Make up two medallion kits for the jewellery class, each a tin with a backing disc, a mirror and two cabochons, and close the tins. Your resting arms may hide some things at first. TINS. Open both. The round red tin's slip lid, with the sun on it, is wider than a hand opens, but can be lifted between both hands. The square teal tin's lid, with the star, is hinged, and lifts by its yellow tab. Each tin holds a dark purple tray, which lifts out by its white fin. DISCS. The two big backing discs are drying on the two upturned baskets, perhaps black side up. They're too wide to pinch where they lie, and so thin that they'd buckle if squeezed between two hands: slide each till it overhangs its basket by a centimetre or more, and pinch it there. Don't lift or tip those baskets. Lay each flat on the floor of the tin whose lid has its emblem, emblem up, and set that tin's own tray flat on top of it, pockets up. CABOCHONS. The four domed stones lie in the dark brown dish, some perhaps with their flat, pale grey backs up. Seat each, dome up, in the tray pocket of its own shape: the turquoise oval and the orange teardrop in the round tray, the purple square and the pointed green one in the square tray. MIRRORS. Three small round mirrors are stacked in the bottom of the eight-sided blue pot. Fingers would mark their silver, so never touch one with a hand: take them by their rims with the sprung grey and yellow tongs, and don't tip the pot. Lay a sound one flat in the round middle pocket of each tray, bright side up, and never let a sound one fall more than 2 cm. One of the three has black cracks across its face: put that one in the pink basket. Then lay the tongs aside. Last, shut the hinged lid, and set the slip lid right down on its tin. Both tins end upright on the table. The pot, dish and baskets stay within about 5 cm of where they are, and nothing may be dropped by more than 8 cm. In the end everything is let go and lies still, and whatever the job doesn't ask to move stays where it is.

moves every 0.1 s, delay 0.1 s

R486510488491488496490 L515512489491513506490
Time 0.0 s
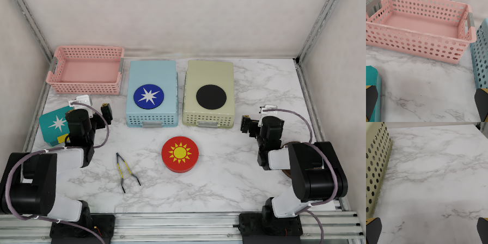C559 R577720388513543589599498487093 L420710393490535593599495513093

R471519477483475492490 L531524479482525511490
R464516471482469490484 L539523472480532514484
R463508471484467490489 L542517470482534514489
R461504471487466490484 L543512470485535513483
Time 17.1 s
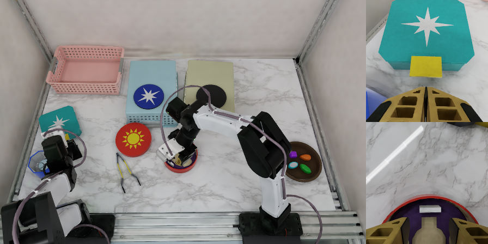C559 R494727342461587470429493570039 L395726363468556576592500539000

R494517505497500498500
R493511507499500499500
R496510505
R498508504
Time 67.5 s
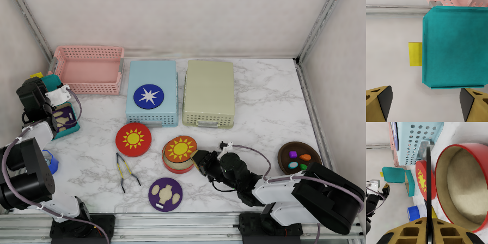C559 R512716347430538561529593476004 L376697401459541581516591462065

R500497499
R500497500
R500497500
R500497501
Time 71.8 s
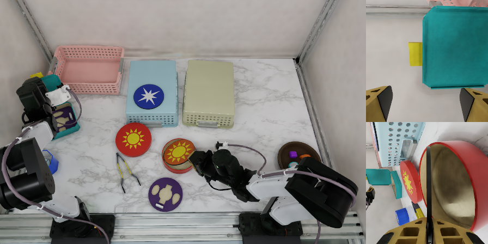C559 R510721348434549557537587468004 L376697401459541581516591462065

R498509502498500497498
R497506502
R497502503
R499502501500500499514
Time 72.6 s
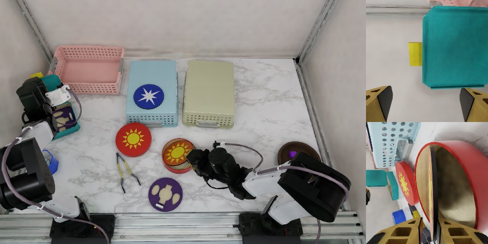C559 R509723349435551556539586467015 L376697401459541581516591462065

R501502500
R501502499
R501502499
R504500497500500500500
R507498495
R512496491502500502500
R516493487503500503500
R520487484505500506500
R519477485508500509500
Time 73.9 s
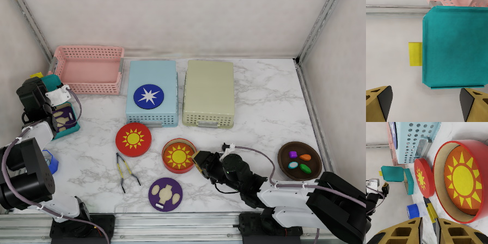C559 R514714345430539560530592474015 L376697401459541581516591462065

R506506495
R506506495
R505505496
R503504497
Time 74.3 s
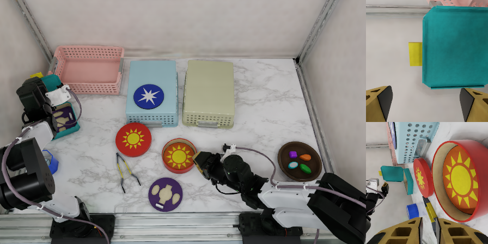C559 R515715344430539560530592474015 L376697401459541581516591462065

R502503498
R501502499
hold
hold
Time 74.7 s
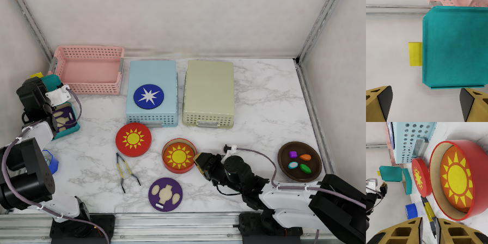C559 R515716344431540560530592474015 L376697401459541581516591462065

hold
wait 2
R511511498497502493500
R522523495493505486500
R527521496494506484500
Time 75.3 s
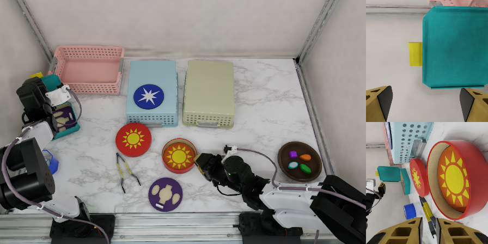C559 R516716343431542559532591472015 L376697401459541581516591462065

R528518499495507483500
R527513501497507484500
R526509503497508485500
R527505504498508485500
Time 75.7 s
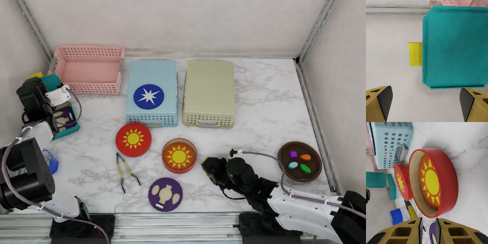C559 R523721341439553559542585467015 L376697401459541581516591462065

R527501505498508486500
R529500505497508485504
R530500505496509485500
R532500503496508484500
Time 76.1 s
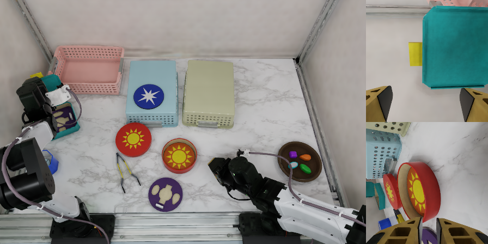C559 R530721341449561561548579462017 L376697401459541581516591462065

R532500502495508484500
R537501500493508483500
R540501499491508482500
R543500498490507482505
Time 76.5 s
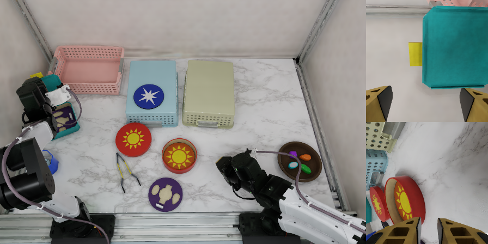C559 R539721341462570561554570454018 L376697401459541581516591462065

R543499496489505481505
R545500493486502482506
R545500490482499483500
R548499491479499485505
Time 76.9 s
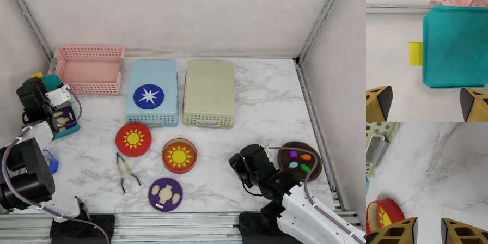C559 R553720342480580557559556442025 L376697401459541581515591462065

R549498491476499488500
R553500492475500491500
R554499494475501494500
R553499494475501499500
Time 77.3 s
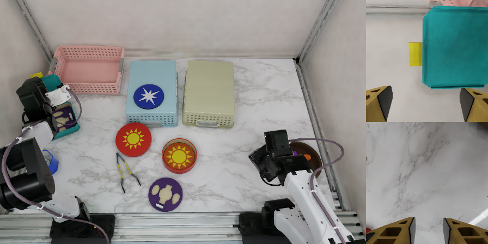C559 R572720343497591540556535425028 L376697401459541581515591462065

R552498494474502503500
R553498495476503508500
R553499497478505511500
R548502498482506513500
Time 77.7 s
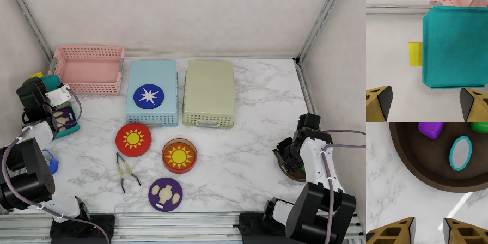C559 R594721345500599516546514412028 L376697401459541581515591462065

R542507499484508514500
R521508496489505511500
R505507494493502508500
R493502493495499506500
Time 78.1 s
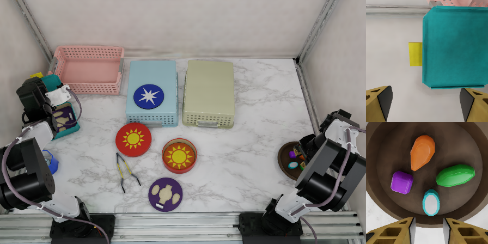C559 R610724346494600505535506407028 L376697401459541581515591462065

R491501494496499506500
R491501494496500506500
R492501494496500506500
R492501494496500506500
R492501494496500506500
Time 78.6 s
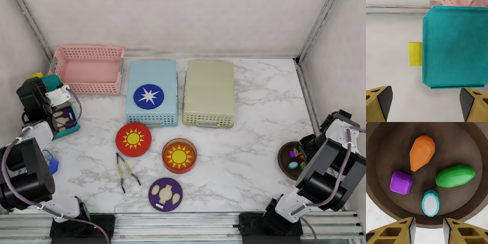C559 R610724346493600504536507407028 L376697401459541581515591462065

R493501495496500505500
R495500496497500504500
R498499499
hold
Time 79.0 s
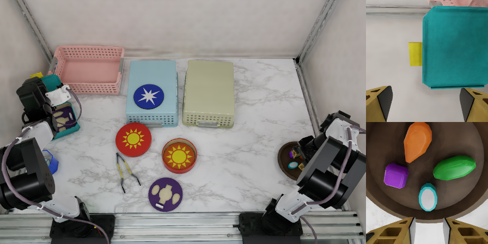C559 R608725345488599501536505407028 L376697401459541581515591462065

hold
hold
hold
R500508501499499500500
R499516503
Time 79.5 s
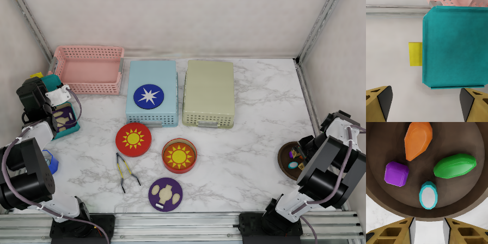C559 R608725345487599500536505407028 L376697401459541581515591462065

R500523503496499502500
R501526503494499504500
R501524503494499503500
R502518505496499502500
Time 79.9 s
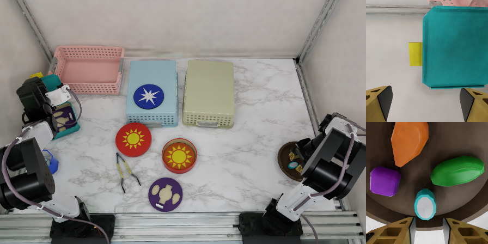C559 R607731344482598493536500407028 L376697401459541581515591462065

R505509507
R504507504
R505506502500500497500
R505505501500500497500
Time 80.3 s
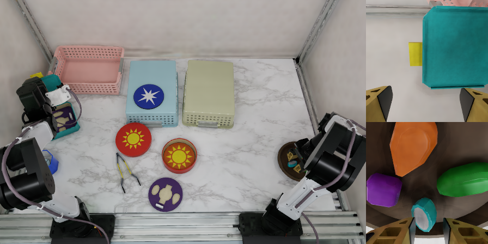C559 R606733345478597491536500407028 L376697401459541581515591462065

R505505501500500497500
R505505501500500497500
R505505501500500497500
R504505500500500497500
R502503499
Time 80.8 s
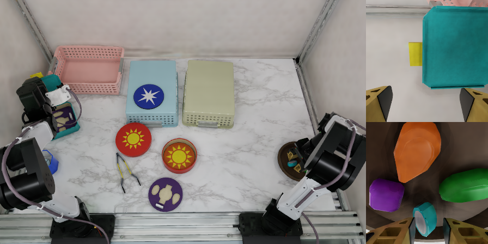C559 R607734346480598492536500407028 L376697401459541581515591462065

R500501497
R497501496
R497501496
R497500496
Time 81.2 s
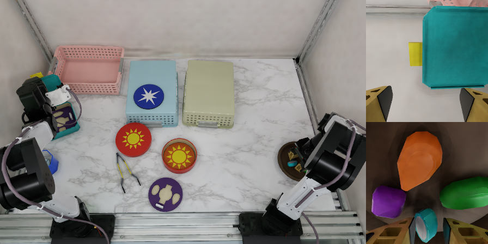C559 R608735346482598493536500407028 L376697401459541581515591462065

R498499497
R498498499
R498498499
R498498499
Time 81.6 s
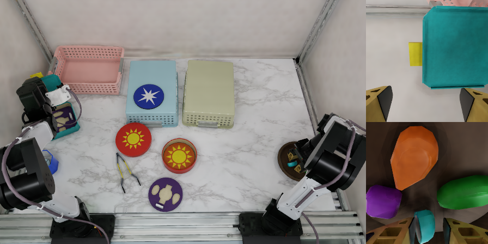C559 R608735346482598492537499407028 L376697401459541581515591462065

R499498499
R499498499
R499498499
R499498499
R499498499
R499498499
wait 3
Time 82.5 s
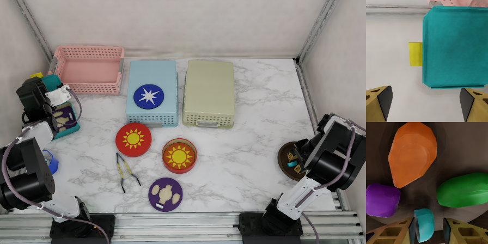C559 R608735345481598491536499407028 L376697401459541581515591462065

hold
hold
hold
hold
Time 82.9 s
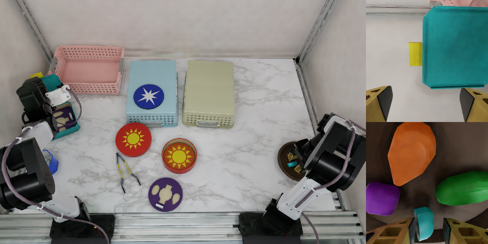C559 R607735345481598491536499407028 L376697401459541581515591462065

hold
R500500501501500500472 L518499508510502483500
R500500501501500500472 L536498516519504466500
R500497501502500499485 L549498519522507457500
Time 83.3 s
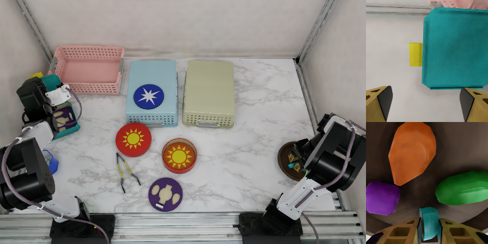C559 R607735345481598491536499407016 L378697402461541583521591465065

R500493501503500498485 L555500519521509455500
R500487501506500496485 L555502515518510455500
R500483500508500495490 L555502513515510455500
R499481501509499495490 L555503510512511454495
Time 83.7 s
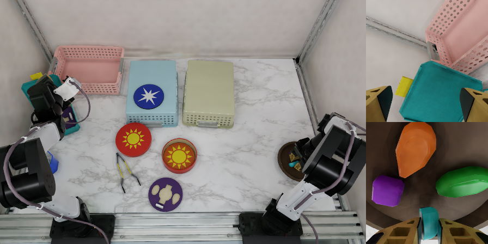C559 R608731345484599496536502407016 L393695407482535592554582480065

R499481503510499495490 L555503508510512454495
R482483509515490498490 L556505505507512454495
R466485514520481501490 L557506503504513454500
R454486519524474503490 L557507500501514455500
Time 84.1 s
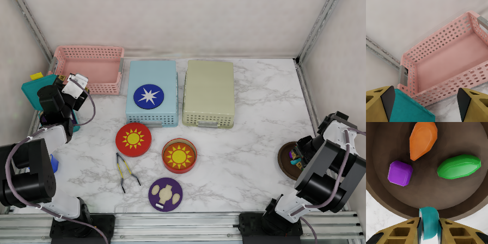C559 R605724345490599506539509408016 L410693409504527596581556481060

R453486525527471503490 L556507498499514455500
R455485528528470502490 L555508494496515455500
R456484530529470502490 L555507492494516455500
R456482533531469501490 L554507488492516456494
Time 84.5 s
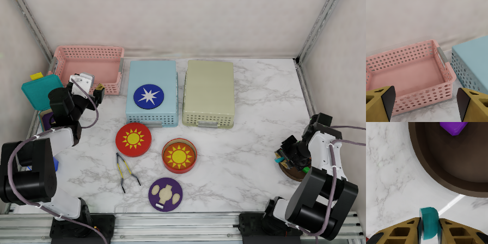C559 R589720347483596521560527425016 L426692408525520595594519471059

R456481534532469501490 L554506486490517457494
R455478535534468501490 L553506483487518458495
R455476536535468501490 L552505481486518459500
R454474537536467501490 L551505478483519461500
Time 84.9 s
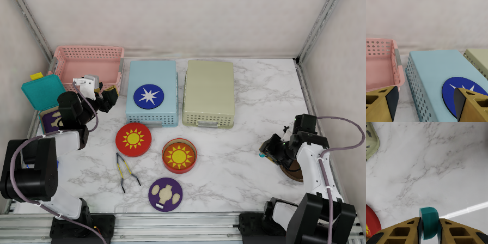C559 R574716351473589537578543454016 L441692404545513588588479458053

R452471537537467502490 L550506476481519462500
R450469536538467503490 L548506473479520463500
R448467535539466503490 L547507471477520465500
R447465533540465504490 L545507468475521466500
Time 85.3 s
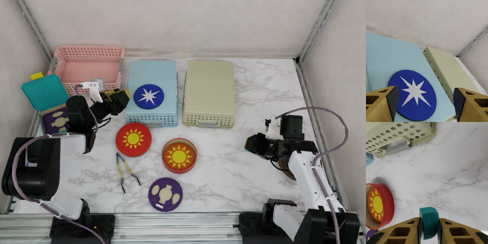C559 R559712355458577547585552491016 L456691398563506578566444451052

R446462532541465504490 L543506466474521468500
R445462530541465505490 L541506464472522470500
R443463528541464506490 L540506463471522472500
R443465525540464507490 L538506461469523474500
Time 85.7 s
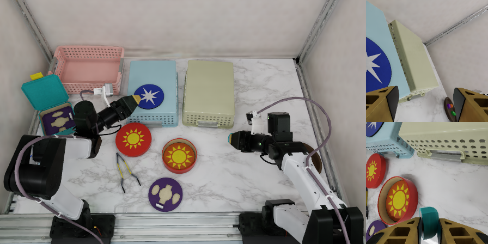C559 R543705359439562550579552532016 L469691389577500564536417458052

R444464522541464508490 L536507459468523476500
R444463519542464509490 L532508459468522479500
R444461517543464510490 L529509460468520481500
R444460516543464512490 L529509468475517487500
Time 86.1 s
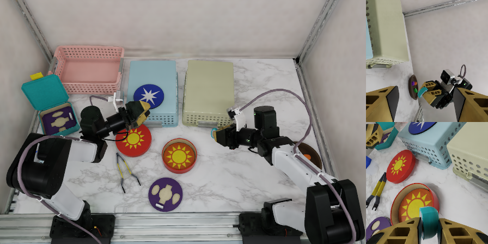C559 R528703362421547540561545566016 L479691378588496548507403479052

R444456516544463513490 L530509475482514492500
R444454517544464515490 L525509484490509496500
R445455515544464516490 L518508492495506499500
R448464517538469514490 L509507498497503500500
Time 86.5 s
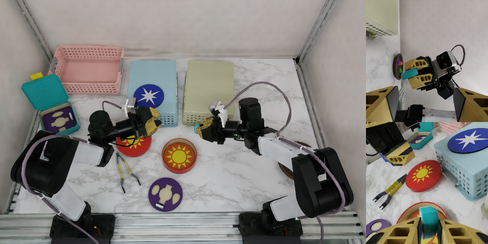C559 R513699364408532522532530590016 L489692370593495536497400495052

R450472521533473512490 L504506502
R465477516526481510490 L502505503
R479481510520488509490 L502505503
R491484503516492507490 L502505503
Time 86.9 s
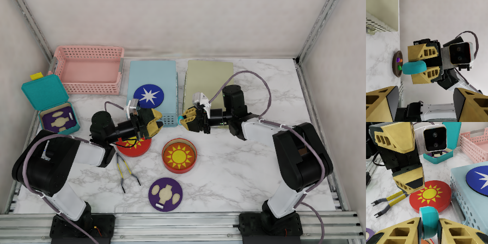C559 R501695368403522507511514598016 L490692369593495535497400495052

R493486503514494506490 L502505503
R493488503513494506490 L502503503
R493488504512494506490 L501500502
R494489504510495505490 L501499500
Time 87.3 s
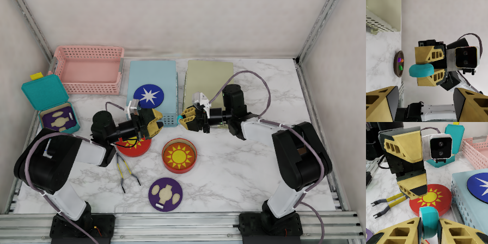C559 R501694368402520505507510599016 L490694370594496535497400497052

R495490504509497504490
R497491503507499503490
R498494502504500502490
R499498502
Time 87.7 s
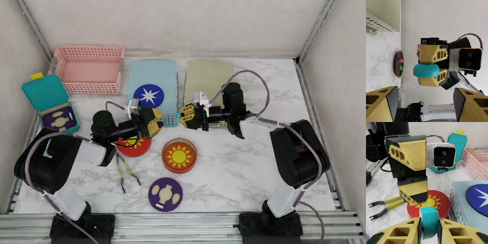C559 R499692368401516503504502600016 L490693370594496535497400497052

hold
hold
R500502500
hold
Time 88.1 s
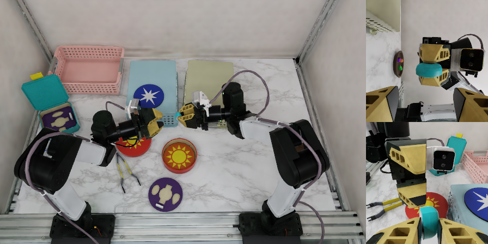C559 R499691369401515503503500600016 L490693370594496535497400497052

hold
hold
hold
hold
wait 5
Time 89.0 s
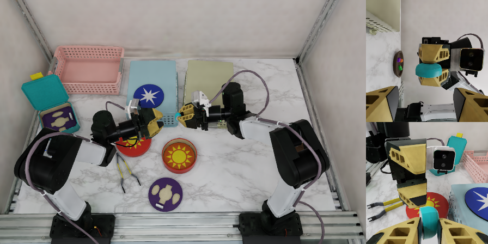C559 R499691369401515503504501600016 L490693370594496535497400497052

hold
R499499503519500500490 L499508500502499506500
R497497504538499501490 L498515500503499513500
R496498503548499501490 L497513500505499516500
R496500501550499501490 L496504500507499516500
R498502499548499501490 L495496502510499515500
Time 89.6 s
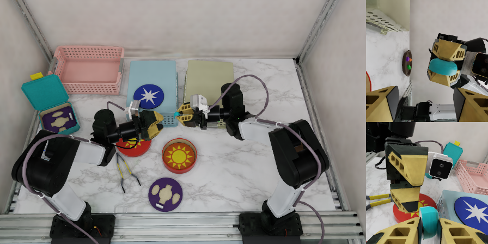C559 R498691369401513506503475597016 L490697369594503534505400494052

R498500499547500501490 L494497503510499515500
R499500499547500500490 L493500503509499516500
R498500499546501500490 L492501503508498516500
R499499498546501500490 L491499502509499516500
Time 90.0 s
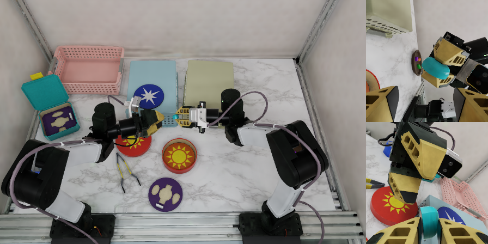C559 R497692367401510509501439579016 L490694369594510532516403483052

R499499497545502500490 L490499502509499517500
R500499497545502500490 L490498502510500517500
R500497497545503500490 L490498501510501518500
R501496496545504500490 L490498500510501518500
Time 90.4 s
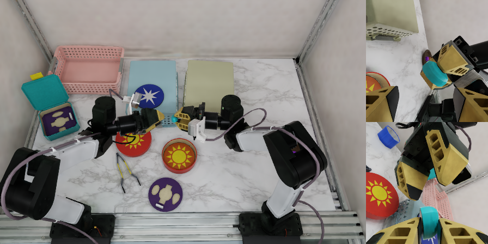C559 R496693365401505512501413550016 L490693369593519531528408473052

R502495495545504500490 L489498499510502518500
R502499494537504499490 L489498498510503519500
R503503493530504499490 L488497497510505519500
R503504495520503499490 L488496496510506519500
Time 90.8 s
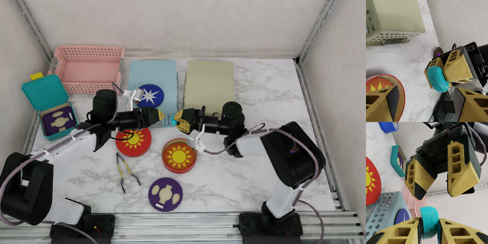C559 R496693363401501514501401516016 L489691370591529530539416462052

R503503498513503500490 L488496495510506519500
R502501501509503500490 L488497493510508520500
R502501501506502500490 L488497492510509520500
R502503500505502500490 L488497492510511521500
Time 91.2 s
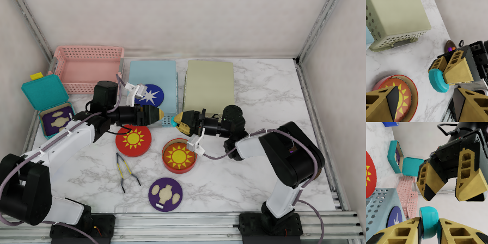C559 R496694362401500515501400505016 L488688370588538527547427450052

R502503500504502500490 L488501491509512521500
R502503500503502499490 L489504491507513521500
L489509489506515522500
L491509487505516522500
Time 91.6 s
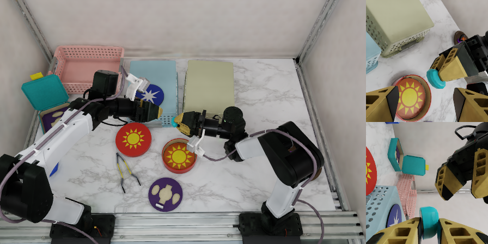C559 R496695362401500517501400502016 L487684371585548523550443435052

L492507485505518521500
L492505483504520521500
L492505483504521521500
L492505481503522521500
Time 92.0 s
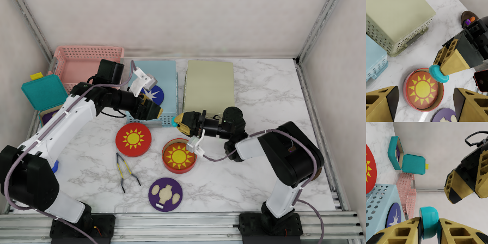C559 R496695362401500517500400501016 L488682371579559515546458421052

L492506479503523521500
L492505478502525520500
L492505477502526520500
L492505476501527519500
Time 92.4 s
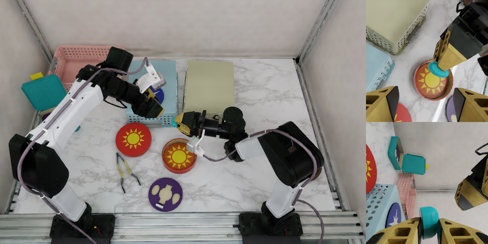C559 R496695362401500517500400501016 L490680370572569505532473409052

L491506474500528519500
L490506474498528518500
L488506474497528518500
L491505481499525516500
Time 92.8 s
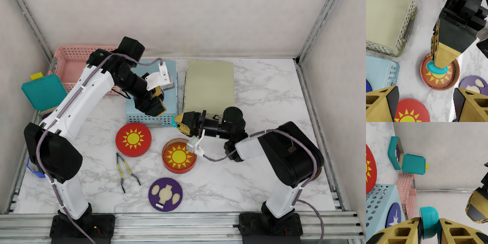C559 R496695362401500517500400501016 L492679370563578495511485402052

L495503488500522514500
L500511488499515510500
L504520486497508508500
L498525479493504508500
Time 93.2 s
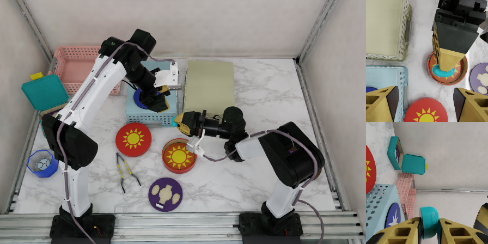C559 R496695362401500517500400501016 L495679371556582490493492401052

L495523479492502507500
L492512486495501505500
L490504489497500504500
L491499490498500504500
